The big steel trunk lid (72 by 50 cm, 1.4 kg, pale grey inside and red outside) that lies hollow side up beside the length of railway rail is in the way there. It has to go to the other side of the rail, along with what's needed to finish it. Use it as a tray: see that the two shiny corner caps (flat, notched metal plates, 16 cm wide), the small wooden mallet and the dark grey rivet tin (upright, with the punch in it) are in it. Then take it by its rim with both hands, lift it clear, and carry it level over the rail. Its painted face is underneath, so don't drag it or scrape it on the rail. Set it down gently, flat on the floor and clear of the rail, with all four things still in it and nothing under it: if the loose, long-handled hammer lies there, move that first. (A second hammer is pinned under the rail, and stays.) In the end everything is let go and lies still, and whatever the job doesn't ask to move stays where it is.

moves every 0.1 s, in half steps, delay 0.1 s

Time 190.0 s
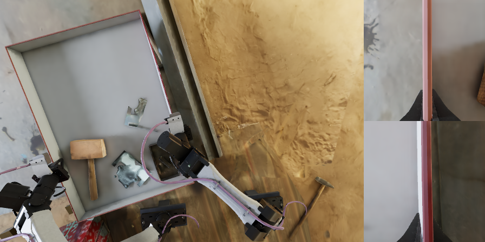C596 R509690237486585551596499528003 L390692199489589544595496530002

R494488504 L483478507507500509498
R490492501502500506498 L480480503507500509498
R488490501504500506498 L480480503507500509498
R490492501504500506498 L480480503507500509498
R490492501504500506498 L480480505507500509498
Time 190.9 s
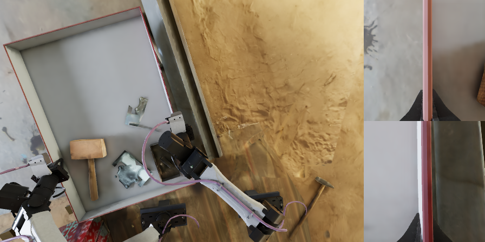C596 R509688237486584552596499529003 L390691199490589545595496530002

R496494504 L487482511505502508498
R496494502 L487484509505502508498
L489488507503502508498
L492490505504502506498
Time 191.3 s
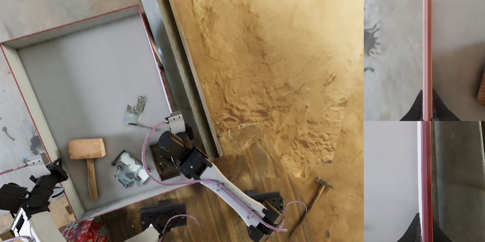C596 R509687238484583553596500529003 L389690200489588546595496530002

R500498496 L494494506502502506498
R502500494 L494496504
R502500494 L496496504
R502500494 L496496504
R502500494 L496496504
R504500496 L498498504
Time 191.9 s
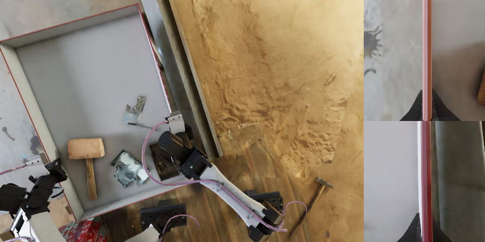C596 R508687238484583553596500529003 L389689200488588547595497530002

R504502496
R504502496
R504502496
R504504496
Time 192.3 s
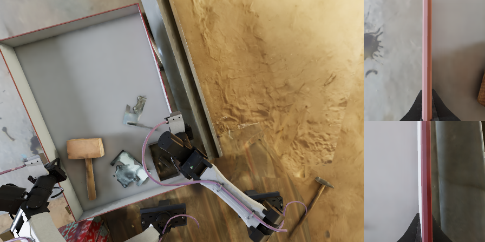C596 R508687238483583553596501529003 L388688201487587547595498530002

R504504496
R502504498 L498504498
R502504498 L500504498
R502504498
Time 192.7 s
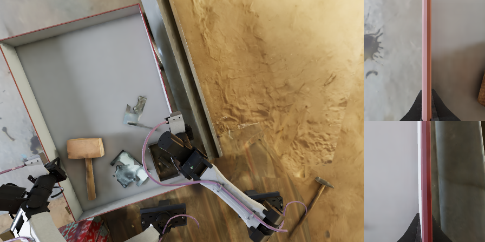C596 R508686238484583553596501528003 L388688201487587547596498530002

R512490501 L510490501
R524474504 L520474505
R545452509 L541452511
R565436515 L563436518
R585444518498500496498 L579444522496500498498
R591460518 L587462522494500496498
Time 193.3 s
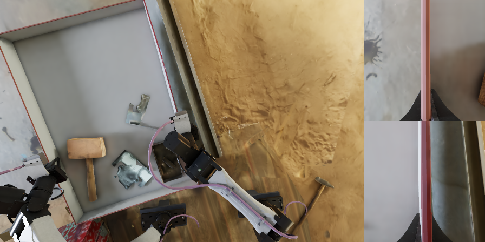C596 R514678239483583554596502528002 L394680204486586549596500528002

R591482516494500496498 L587484518492500495499
R589508512492498495498 L586510510490498493499
R587526512490498495498 L584526506488498493499
R583532514492498497498 L582530510488498495499
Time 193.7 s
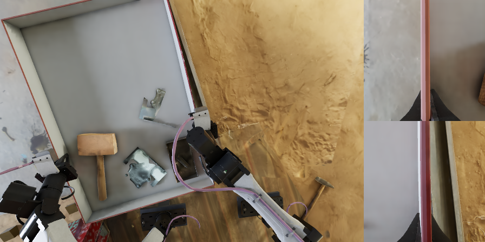C596 R529670242485583554597501525002 L409672209487585550597499526002

R583530520 L579524516492498497499
R580522526 L579516520
R578516530 L577508521
R576512531504498502498 L573506523
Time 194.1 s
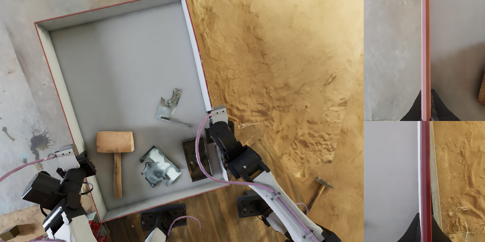C596 R545672242487585550597501524002 L424674211490588547597498525002

R574514531 L570506525500498502499
R572518531 L571510523
R574522529 L571514521
R576522529502498502498 L573516519496498504499
